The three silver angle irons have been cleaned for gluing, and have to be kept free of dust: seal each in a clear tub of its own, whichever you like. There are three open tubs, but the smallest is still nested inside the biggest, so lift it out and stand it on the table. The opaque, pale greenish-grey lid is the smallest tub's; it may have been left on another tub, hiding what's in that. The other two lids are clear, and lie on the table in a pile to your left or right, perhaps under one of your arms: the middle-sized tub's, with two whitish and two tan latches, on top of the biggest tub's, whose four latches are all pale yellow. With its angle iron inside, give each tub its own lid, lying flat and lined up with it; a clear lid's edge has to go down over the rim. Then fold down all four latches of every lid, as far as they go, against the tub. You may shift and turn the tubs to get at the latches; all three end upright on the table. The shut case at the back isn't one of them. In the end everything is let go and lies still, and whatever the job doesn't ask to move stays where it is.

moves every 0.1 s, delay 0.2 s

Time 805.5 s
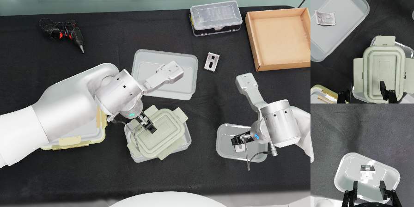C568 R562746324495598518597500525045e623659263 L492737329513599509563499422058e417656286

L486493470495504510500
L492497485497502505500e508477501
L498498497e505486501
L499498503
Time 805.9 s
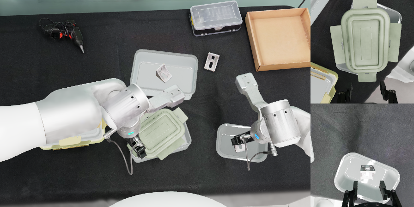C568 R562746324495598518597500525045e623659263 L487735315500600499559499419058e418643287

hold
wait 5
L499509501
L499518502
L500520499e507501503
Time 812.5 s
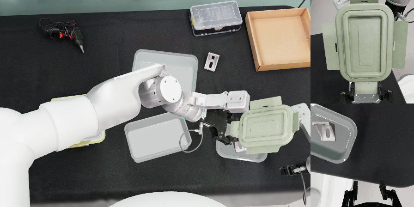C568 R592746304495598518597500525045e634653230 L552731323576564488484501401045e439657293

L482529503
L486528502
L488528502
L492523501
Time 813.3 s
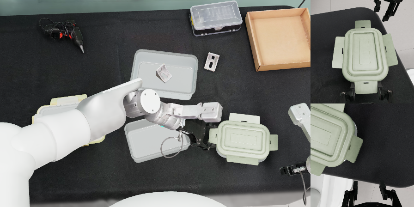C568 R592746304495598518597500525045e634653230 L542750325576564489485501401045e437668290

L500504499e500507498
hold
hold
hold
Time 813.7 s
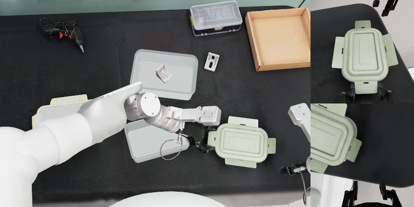C568 R592746304495598518597500525045e634653230 L542752324576564488484501401045e437670290

L501502502
L503503503
L503502501
L502501499
L500501499
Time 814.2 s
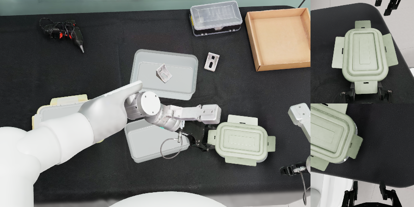C568 R592746304495598518597500525045e634653230 L543753326576564489485501401045e438671290

hold
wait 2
L500501499500500501515
L500501499500500501515
L500500499500500500512
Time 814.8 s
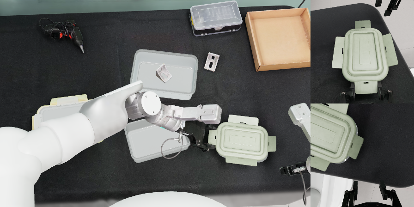C568 R592746304495598518597500525045e634653230 L543753326576564489485501401045e438671290

hold
hold
hold
hold
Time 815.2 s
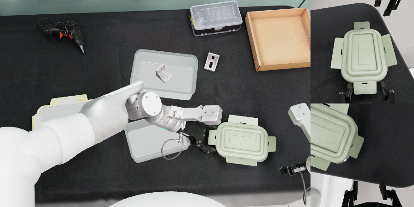C568 R592746304495598518597500525045e634653230 L543753325576564489485500401057e437670290

R496499506501499505492 L495489502
R491498513503498511492 L491479502
R491497518505498513484 L493472504506495504484
R492497518505499513488 L497471503512490507484
R491497520505498515480 L501480499517488509462
R489497522505498517486 L502492498520485511471
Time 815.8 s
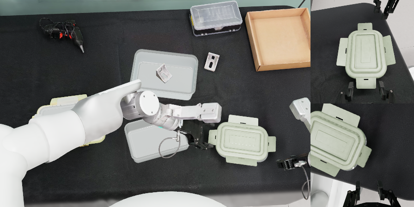C568 R586745310477595523594516530029e634653230 L540745326572569500493508401044e432665290

R491498519505498515485 L503504494517487510468
R492500516504498513491 L504511493512491507481e508517499
R493500512503498511487 L504509495505496504492e506515498
R494500511503499509492 L504503494
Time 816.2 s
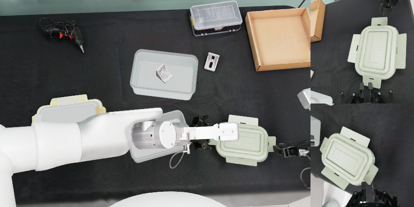C568 R581743318454584528587535535008e634653232 L540746327558575532509533406000e430662290

R498501506501500505500
hold
hold
hold
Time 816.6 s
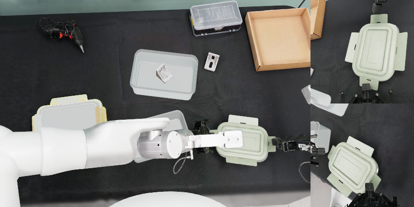C568 R580743321447580530583541537000e634654234 L541746326557575532510533406000e431665290

hold
R497507502 L501506502
R494513504 L503512504
R501517502 L500516502
R510518499 L497517500
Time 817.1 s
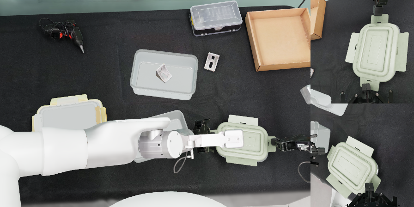C568 R579746322447580529583542537000e633654235 L542748327558575533510534406000e432666290

R511518498 L497516499
R506518498 L499514499
R500516498 L501510499
R497513497 L502508499
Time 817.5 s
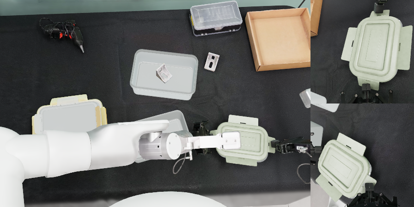C568 R582753322447580530583542536000e633656238 L541754327558575532509533406000e433669290

R495508498 L504505499
R494504499 L505503498
R496501500 L504502499
R496500500 L502501499e499505498
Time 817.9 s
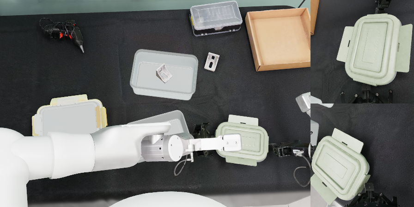C568 R581757321448580529584541536000e633657240 L542756326557575533509533406000e435670289

R501499499 L497500499e494504498
R505499498 L492500500
R505499499 L494500500
R504500501 L497500501
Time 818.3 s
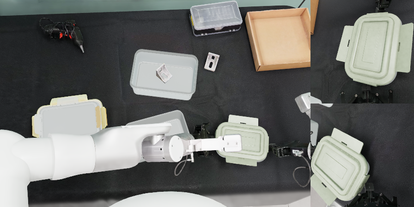C568 R581756321447580529583542537000e632657240 L542756326557575532509533406000e434671289

hold
hold
hold
hold
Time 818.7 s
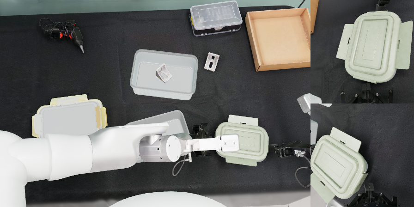C568 R582757321447580529583542536000e633656239 L541756326557575532510533406000e432670289

R503483500 L497482501501500500500
R506467500 L494465500
R491467515492498498500 L511466489512506499500
R475476527482496496500 L528478476522512499500
R461484539479494496500 L538493459523515500500
R460491542478495495500 L539499459525515500500
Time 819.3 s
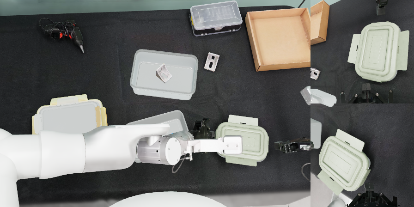C568 R579747323449585515584545531000e629656246 L545744323561569540503549413000e433668289

R465496535481496496500 L533503463521513500500e525518498
R471496529486496497500 L526503469515511500500e520518496
R488498516493498497500 L513503484507505500500
R500497508499499497500 L504503494
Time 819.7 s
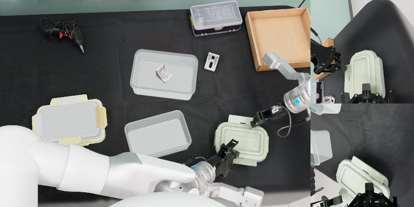C568 R565746335453587486584549522000e617657272 L558743310569554548488574434000e441671290

R503499501
hold
hold
hold
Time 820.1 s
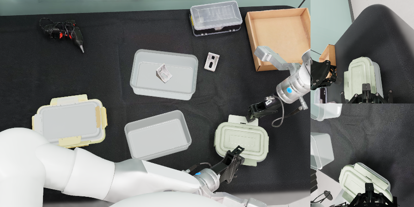C568 R565745337455588485585547523000e610654279 L560744309569554548487575435000e443674289

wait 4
R495507500 L502505501
R489513499 L504511501
R491518505 L504514495
R496520512e479502517 L503515489
R500518508e482499514 L502516490e499519492
R503514502 L502516495e498519492
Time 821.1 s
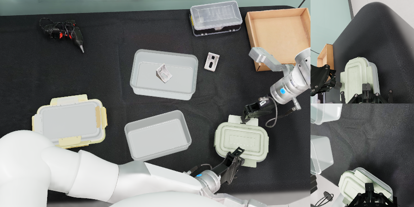C568 R561751340454587485585548522000e608656281 L561749307569554548487575435000e445677288

R503509498 L500515501
R502509495 L500512504
R501507493 L500507505
R500504492e501493500 L500504505
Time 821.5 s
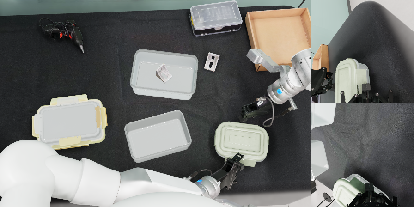C568 R563755340455588485585547523000e604655284 L561754307569553548488575435000e445682286

R500502495e499492501 L501501503e496506497
R502501497 L500500503e496506497
R499501502 L498500499
R500501507 L497499495
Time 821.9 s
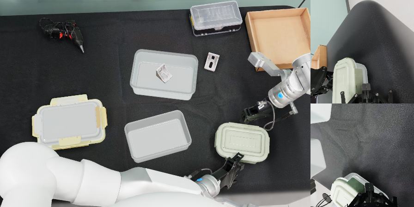C568 R563756338455588486585547522000e604654284 L562756307570554547487575435000e445683285

R501501505 L498499495
R501502501 L500499497
R500502499
hold
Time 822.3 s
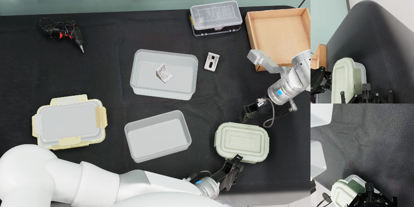C568 R563755340455588486585547523000e603655285 L561756306569554548487575435000e445684285

hold
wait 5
R501483504500500500514 L499484496
R501466508501500499505 L499468493
R493469530508508497509 L489468484
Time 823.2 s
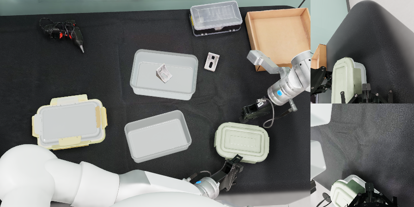C568 R563755340455588484585547522001e603654285 L560754305569554548487575435000e443683285

R486483545513515495505 L477477477
R482495548515517494518 L474491476e473504494
R481500549515518493514 L477498479e477507493
R480502549515518493521 L487502487
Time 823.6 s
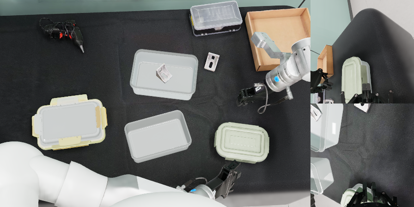C568 R560747356461592507592538512014e603651285 L554743297570553549487576436000e437681285

R479504548515518493514 L496501495
R479506546514518493521
R478506546514517493515e477530511
R482504539512514494516e478534508
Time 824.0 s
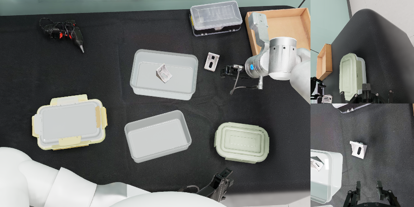C568 R552748378477590537596527493038e597654288 L551744294569554548487575435000e433683284

R483506529509512498509
R492504515505507499505
R496501504
hold
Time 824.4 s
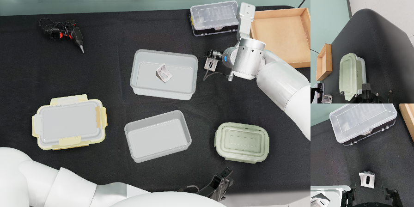C568 R546749390490585552595523481054e589662291 L551744294569554548487575435000e433683284

hold
hold
R500513504
R499527507
R497530504
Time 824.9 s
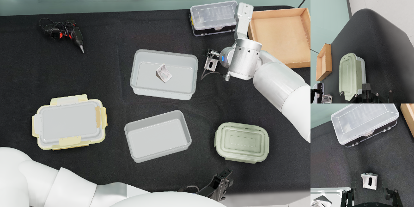C568 R547752392490584553595524480054e586665292 L551744294569554548487575435000e433683284

R498525503e484525499
R499513502499500499460e492521497
R497507498499501501460
R497501499500500501460
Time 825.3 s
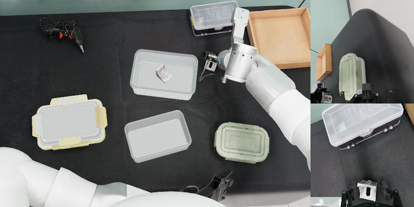C568 R546760393491585552595522480043e581670292 L551744294569554548487575435000e433683284

R499500500500500500463
R499500500500500500463
R499500500500499500463
R499486499
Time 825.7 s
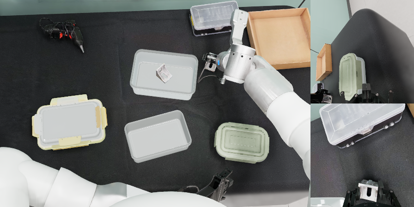C568 R546760393491585552595522480038e583671291 L551744294569554548487575435000e433683284

R498472498
R494457494500498500490
R489452488500497499490
R482455477501495498490e527495489
R476460469501492498490e526501487
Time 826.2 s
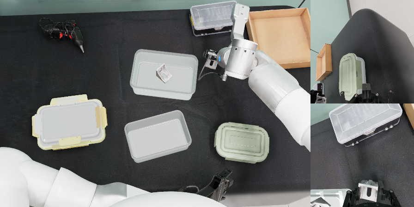C568 R543745388492586551596520482038e590667290 L551744294569554548487575435000e433683284

R469479459500491498490
R468491455500490496490
R466498452500490496490
R468500452500490496490e506512494
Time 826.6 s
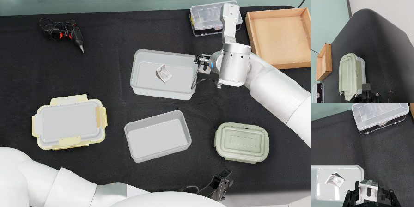C568 R533736374490586550598516493038e596667287 L551744294569554548487575435000e433683284

R467501451499490496490e502513495
R466501450499490496490
R466500451500490496490
R465501451499489496490
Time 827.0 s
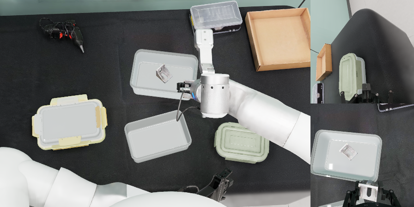C568 R521736355489587549599509505038e597669286 L551744294569554548487575435000e433683284

R466502452499489495490
R466502451500489496490
R471504458500491497490
R477506466499493497490e484493510
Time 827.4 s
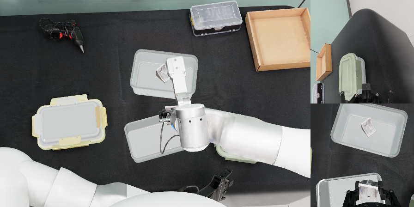C568 R508737336488588547598503520038e594670287 L551744294569554548487575435000e433683284

R487503482500496498490e490491508
R495498496
R499498501
hold
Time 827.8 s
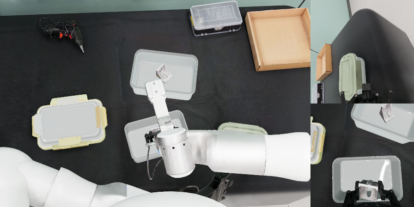C568 R503739327488588546597500525038e589670289 L551744294569554548487575435000e433683284

hold
R499512501
R499525502
R500535500
R500536500e493505501
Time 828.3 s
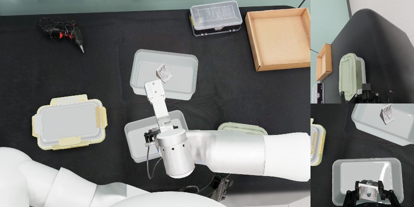C568 R503743328488588547597500526038e589671289 L551744294569554548487575435000e433683284

R499529500e493500503
R500520503
R499516505
R500517504
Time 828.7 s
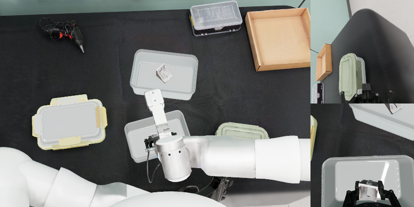C568 R502754329488588546597500526038e586674289 L551744294569554548487575435000e433683284

R500511501499500500514
R500505500499500500512e497494503
R499502499500500500509e498493503
R500499502
